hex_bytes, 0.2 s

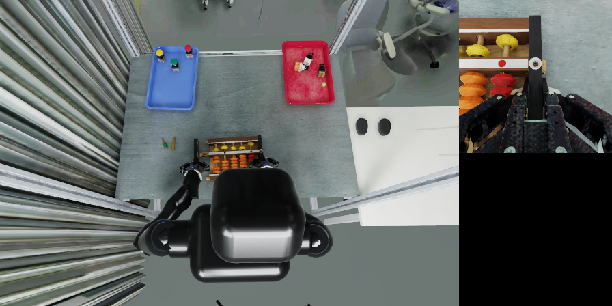R 132 1210 349, -4 76 65, 100 1 5, 19. L -177 1210 333, -4 77 64, -100 -1 -6, 19. Camera 1247, -1 96 30, 100 2 0

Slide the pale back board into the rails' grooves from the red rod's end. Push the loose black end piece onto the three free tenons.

800800800800800800FFF7F478A7FD8048017FFFFF
